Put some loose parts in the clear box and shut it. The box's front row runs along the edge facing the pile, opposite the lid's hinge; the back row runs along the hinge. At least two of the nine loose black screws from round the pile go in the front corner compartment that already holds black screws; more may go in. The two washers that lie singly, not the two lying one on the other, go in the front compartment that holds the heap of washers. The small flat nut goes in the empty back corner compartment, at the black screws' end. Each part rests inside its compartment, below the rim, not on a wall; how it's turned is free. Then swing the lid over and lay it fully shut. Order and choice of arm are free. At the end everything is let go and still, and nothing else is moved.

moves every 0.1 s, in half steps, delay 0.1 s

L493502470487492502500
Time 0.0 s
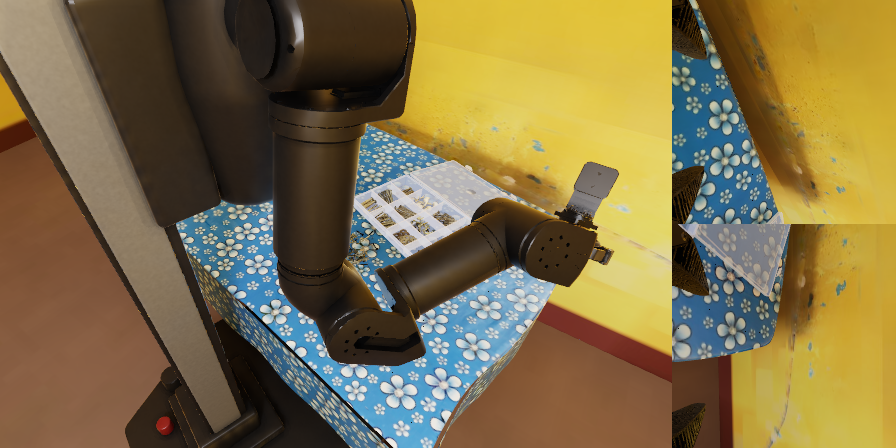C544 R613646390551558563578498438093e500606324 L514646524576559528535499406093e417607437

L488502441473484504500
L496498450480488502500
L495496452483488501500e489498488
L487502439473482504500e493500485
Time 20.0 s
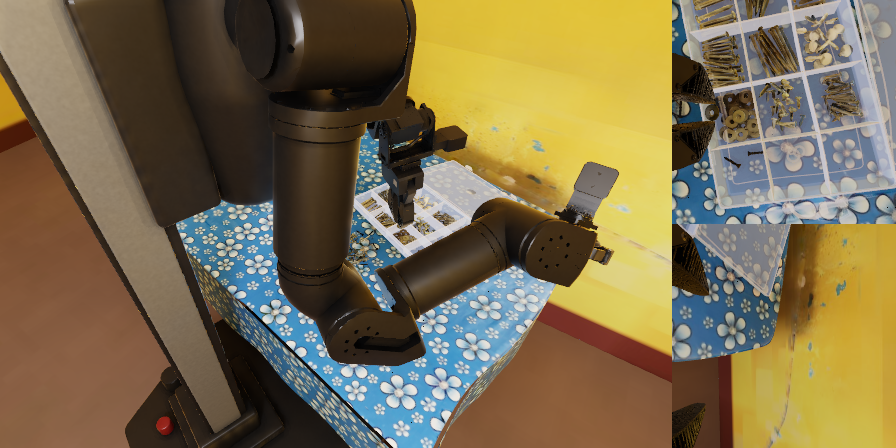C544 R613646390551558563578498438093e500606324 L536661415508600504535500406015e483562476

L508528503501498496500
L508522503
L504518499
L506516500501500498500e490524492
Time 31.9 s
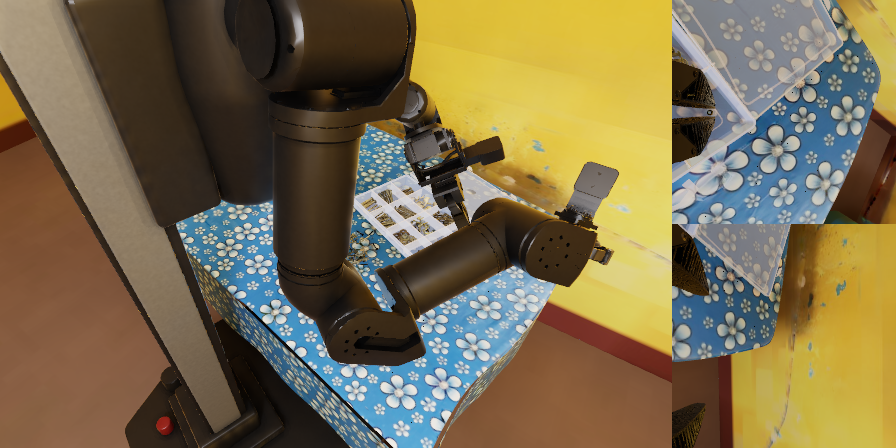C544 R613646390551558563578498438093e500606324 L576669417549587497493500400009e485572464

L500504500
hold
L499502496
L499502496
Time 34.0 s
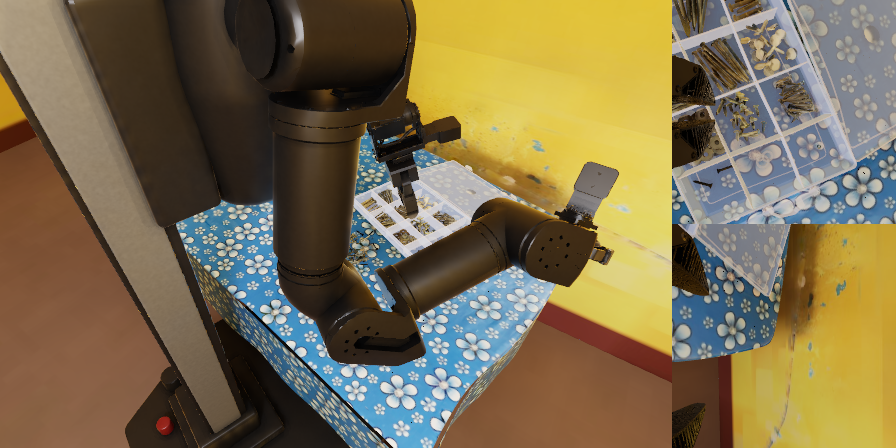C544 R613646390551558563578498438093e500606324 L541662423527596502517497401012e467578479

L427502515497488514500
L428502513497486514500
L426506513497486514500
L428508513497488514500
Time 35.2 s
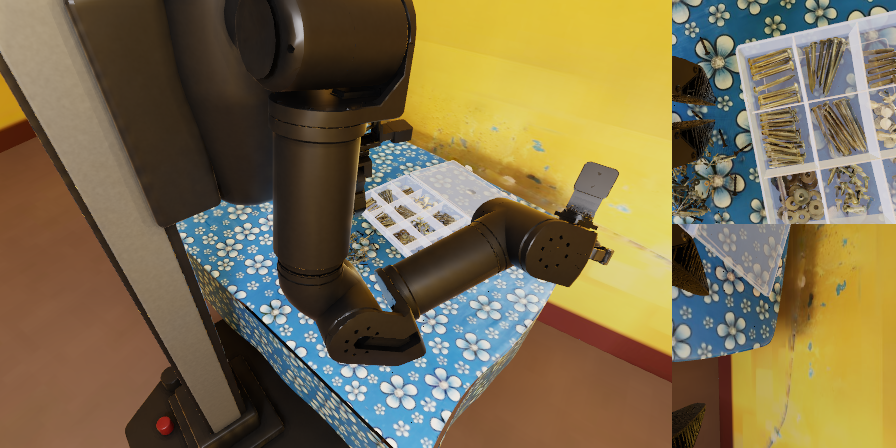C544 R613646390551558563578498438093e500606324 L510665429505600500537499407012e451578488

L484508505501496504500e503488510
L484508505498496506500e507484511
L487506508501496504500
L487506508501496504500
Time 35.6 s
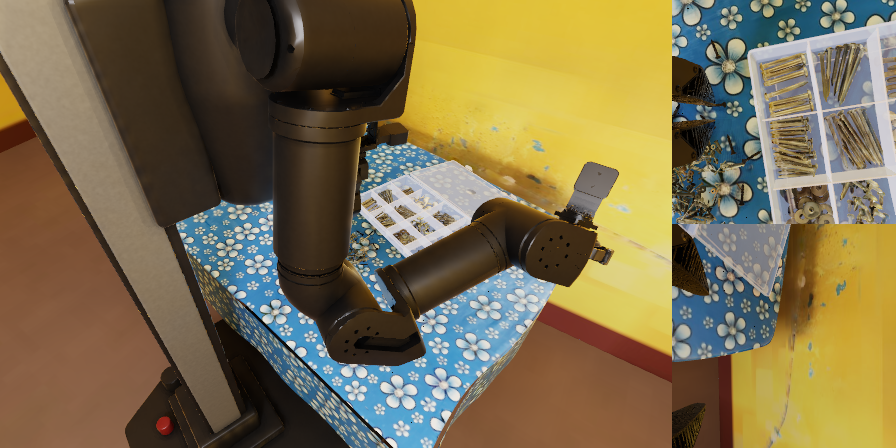C544 R613646390551558563578498438093e500606324 L507667429501600500539499408012e450577489

L490504505
L494502504
Le506488506
Le507490504
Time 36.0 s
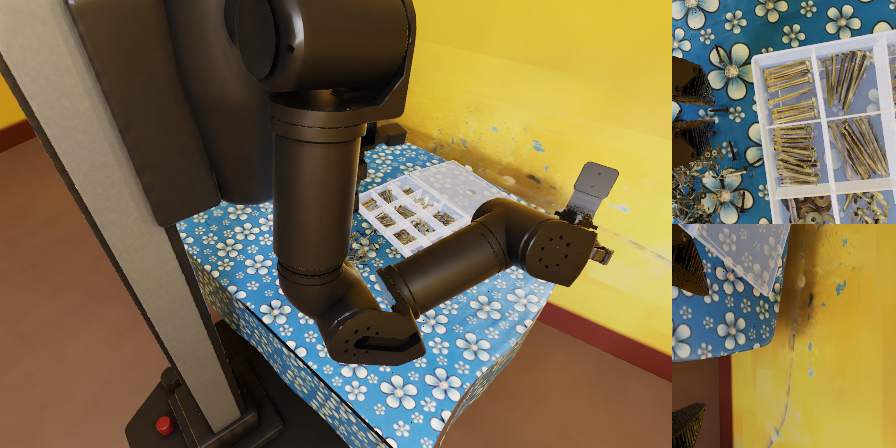C544 R613646390551558563578498438093e500606324 L505668430500600500541500409012e450577489

hold
hold
hold
hold
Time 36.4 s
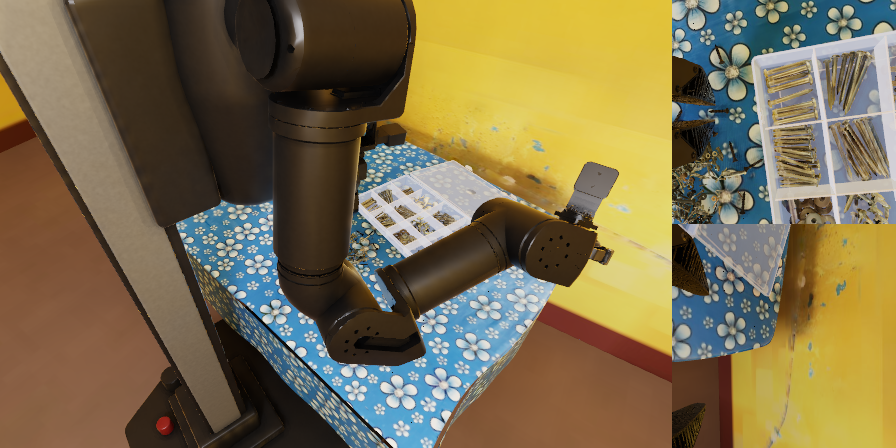C544 R613646390551558563578498438093e500606324 L505668430500600500541500409012e451576490

hold
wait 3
L500516500500496500500
L499534502500492500500
L496534501
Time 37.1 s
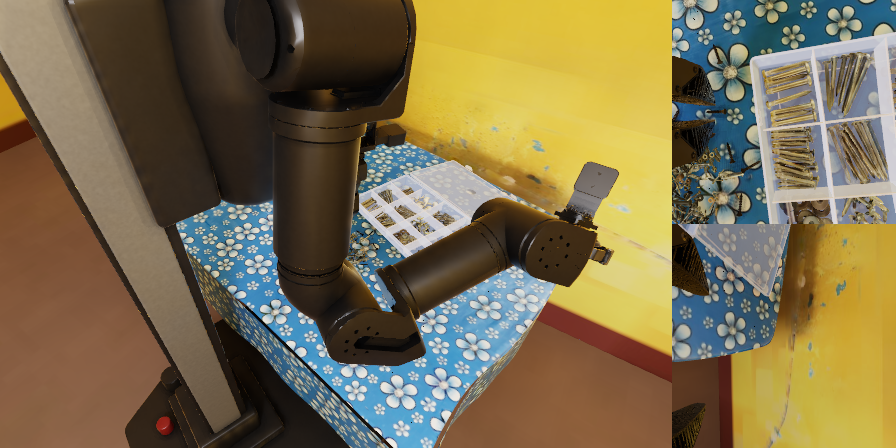C544 R613646390551558563578498438093e500606324 L505669430500600500542500409012e451576490

L496524499
L501512498
L499508497
L499504496500500500495e512490502
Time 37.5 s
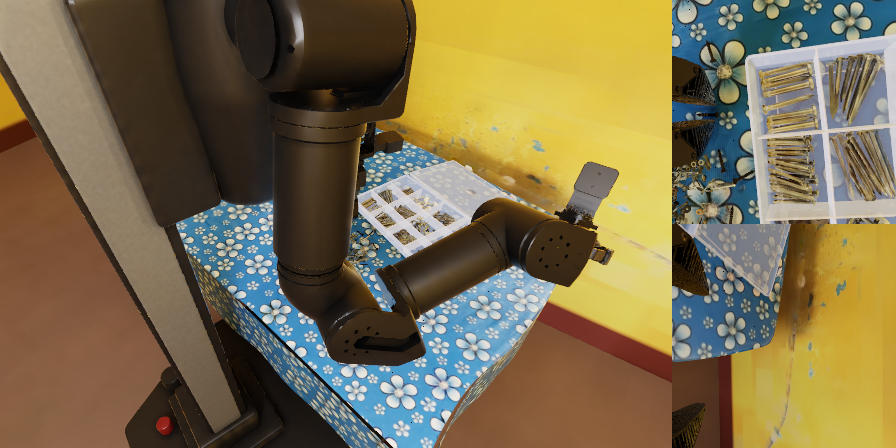C544 R613646390551558563578498438093e500606324 L505673431500600500544500410012e450577489

L499502496500500500495e513488505
L499502497500502500495
L499500496500502500495
hold
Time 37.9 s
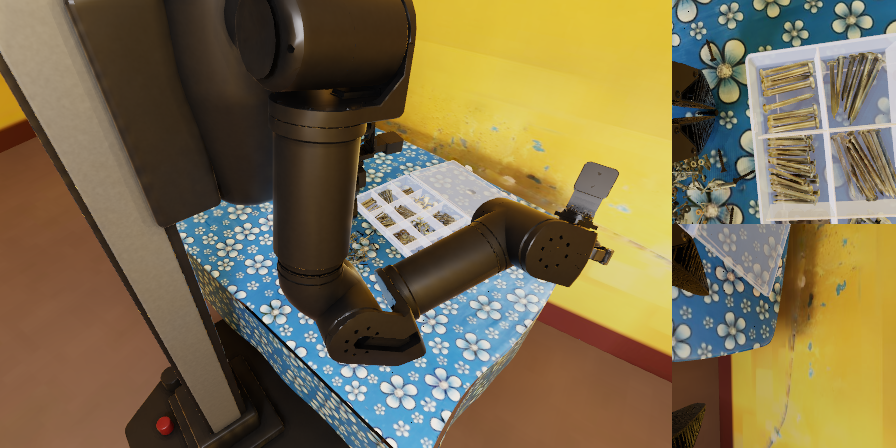C544 R613646390551558563578498438093e500606324 L505674430500600500544500410005e452576489

hold
L499494502500500500506
L499486502
L504468501
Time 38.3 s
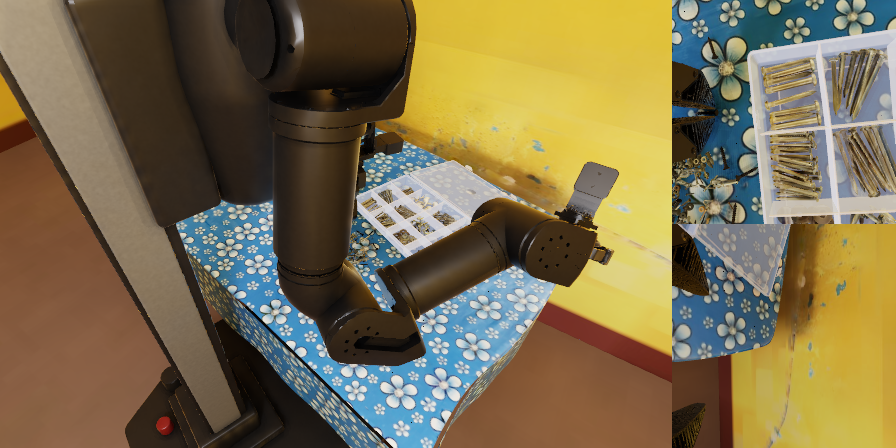C544 R613646390551558563578498438093e500606324 L505673430499600500544500410005e452576489

L509452499
L511466499
L508486503
L501498504
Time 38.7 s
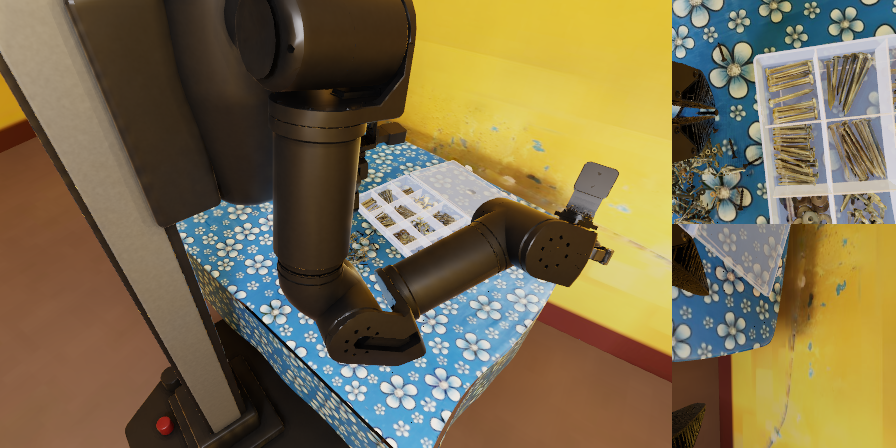C544 R613646390551558563578498438093e500606324 L506667429500600500543500410005e453574490

L501498504
L501498503
L501498503
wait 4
L522484486502500494500
L546470471506500487500
L562466456505502485500
L561472451504502489500
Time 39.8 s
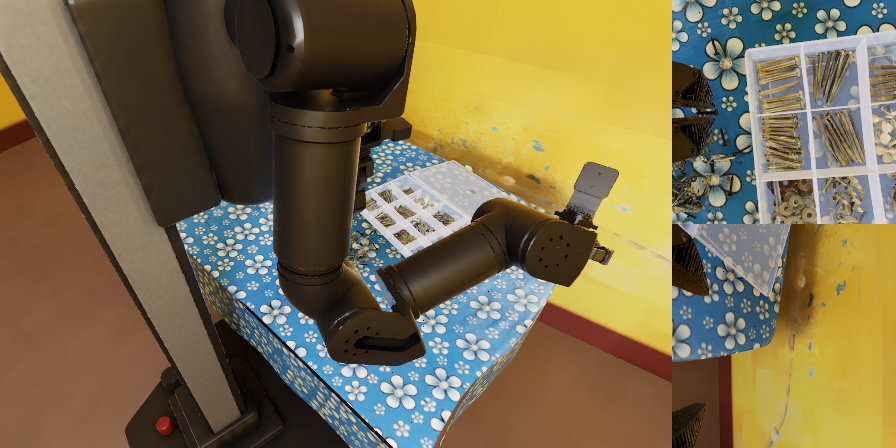C544 R613646390551558563578498438093e500606324 L511663427505600503544501410005e456575488

L561476457503500491500e560492472
L564480456504500489500e563486471
L563484458506502489500
L557486456505502491500
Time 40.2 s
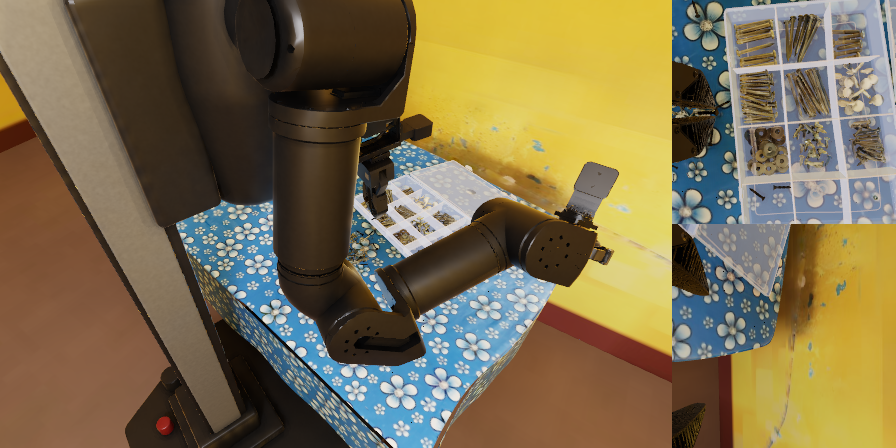C544 R613646390551558563578498438093e500606324 L523659418512599506545500410005e466574483

L561492457504500489500
L565496457504500489500
L562500456503502491500e554490453
L558512454505502491500e550492447
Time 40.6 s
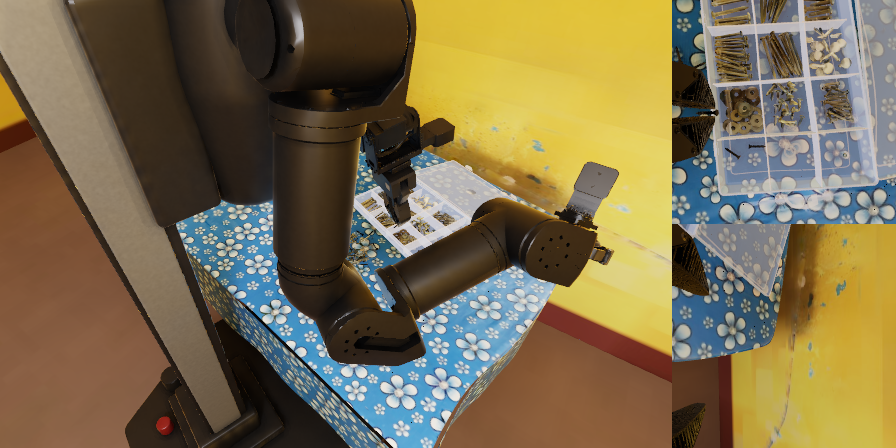C544 R613646390551558563578498438093e500606324 L535657410519598509544500410005e475575474

L555522462506502489500
L546526465503500491500
L530520474
L517522482504500495500
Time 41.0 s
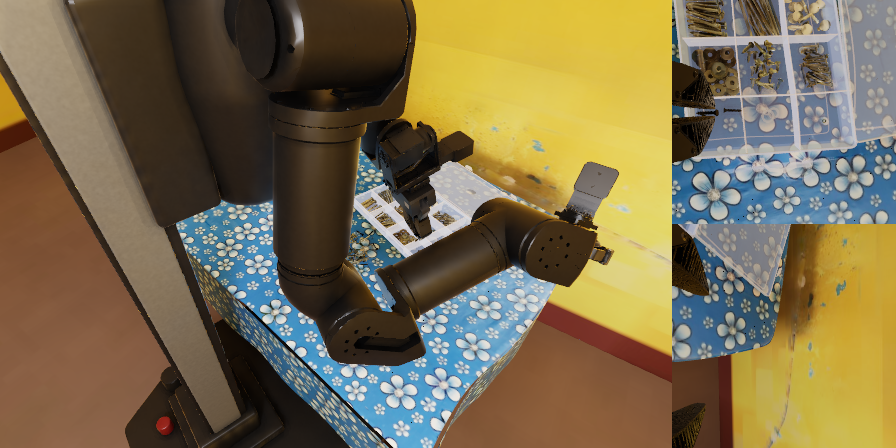C544 R613646390551558563578498438093e500606324 L545661404525596512544500410005e482575465

L510528489504502495500
L504530489501502496500
L507524492
L505518491501500498500
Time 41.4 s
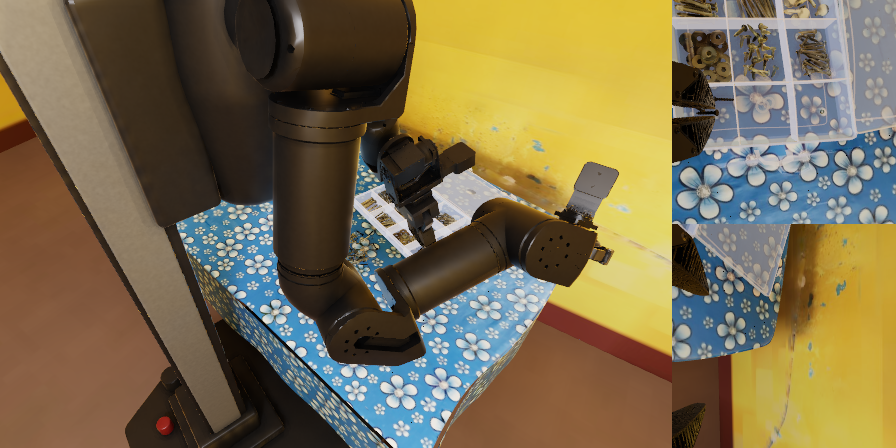C544 R613646390551558563578498438093e500606324 L548665402528595514544500410005e483576461

L504516493501500496500
L503516491
L501516492501502498500
L503510492e491516489
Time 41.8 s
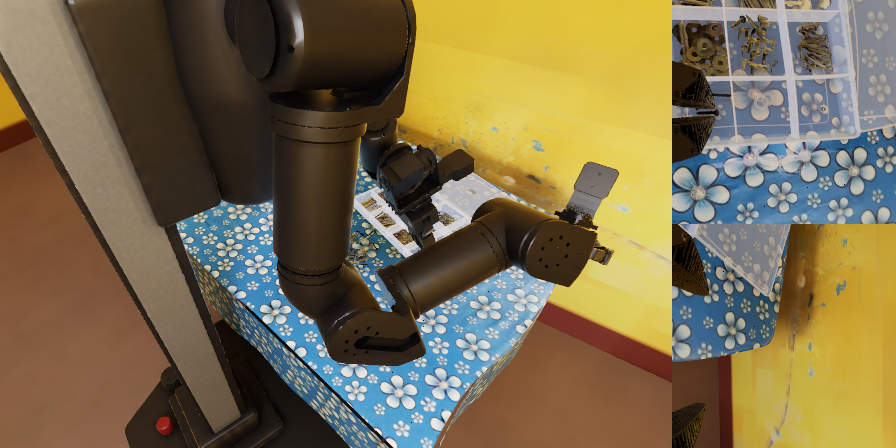C544 R613646390551558563578498438093e500606324 L549669402530594515544500410005e483578459

L502508494501500498514e489518490
L498508495500498500507
L498504499
hold
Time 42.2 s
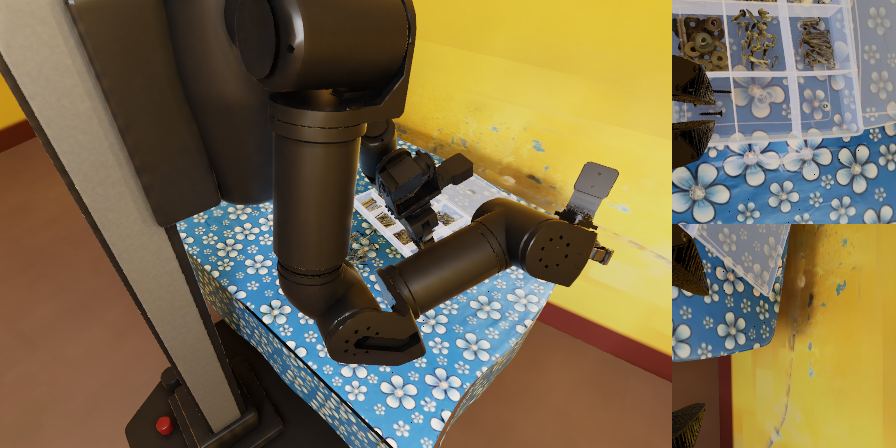C544 R613646390551558563578498438093e500606324 L549670401530594515544500410013e482580458

hold
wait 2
L501474498
L501446498
L477454511498516506500
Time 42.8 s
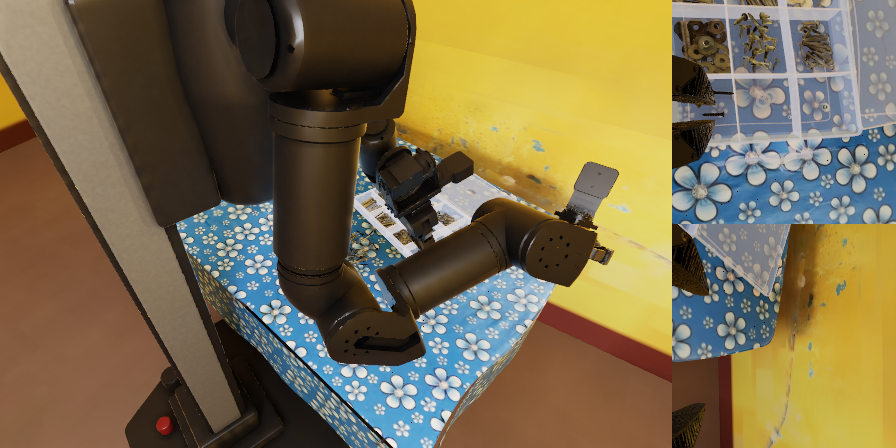C544 R613646390551558563578498438093e500606324 L549667401530594516544501410012e482579459

L450478527498528512500
L460496531501520511500
L461498529499520508500
L445500530499528510500
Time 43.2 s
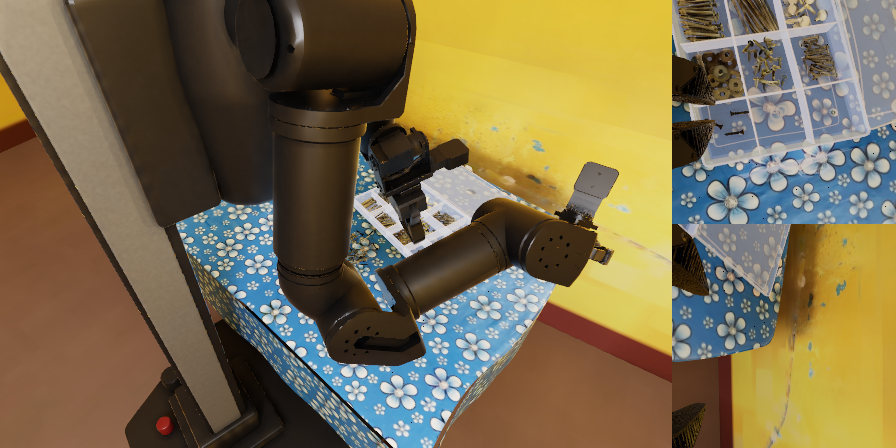C544 R613646390551558563578498438093e500606324 L541663404526596511531502405012e481575467

L448504535501522511500
L449504531501522511500e479486537
L441504531498528512500
L449504531499522510500
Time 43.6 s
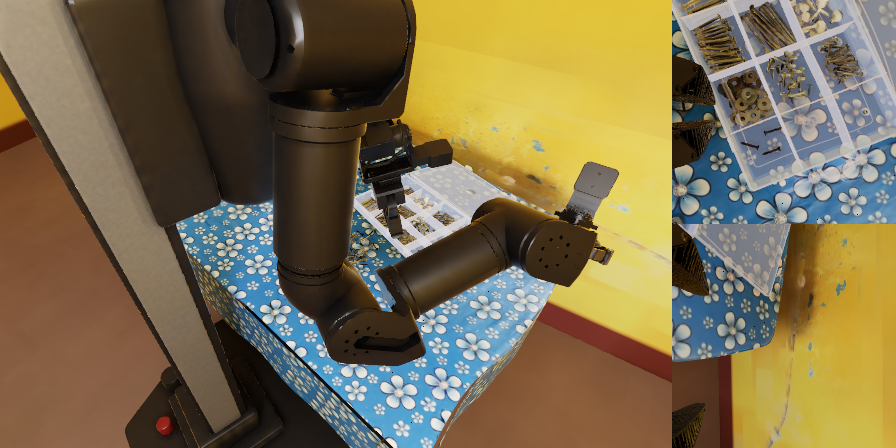C544 R613646390551558563578498438093e500606324 L530663410520598506513504401012e477571475

L450504534501522511500
L440508532500528513500
L449508531501524511500
L454506529501520509500
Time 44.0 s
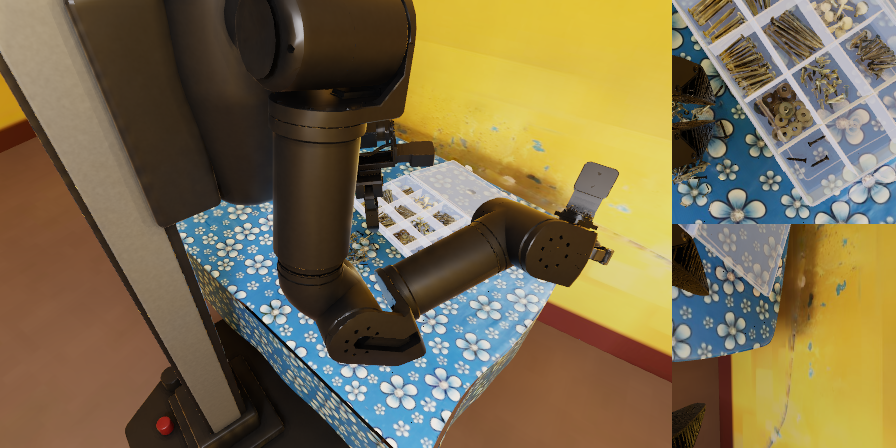C544 R613646390551558563578498438093e500606324 L519664416513599503495503400012e474567482

L456506525499520508500
L457508526499518508500e483496518
L467506523499516508500e485498512
L480502510498508506500
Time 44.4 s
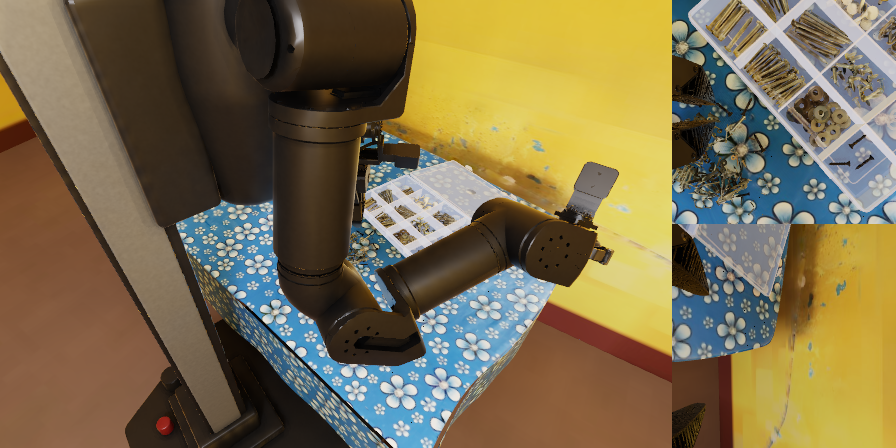C544 R613646390551558563578498438093e500606324 L511666420507600501481503402012e472565485

L487504508501508504500
L484504509501510504500
L484506509501512504500
L487506508501510504500
